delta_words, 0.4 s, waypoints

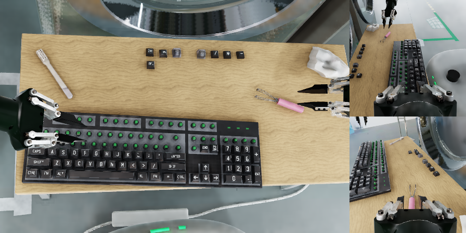R 437 801 317, -85 51 11, 20 12 97, 29. L -17 718 194, 79 61 1, 1 0 -100, 23. Camera 1235, 19 94 30, 98 -19 0

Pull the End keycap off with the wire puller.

R right 13 down 8 near 8 tipaway 10 cw 7 tipleft 13 open 1 L right 0
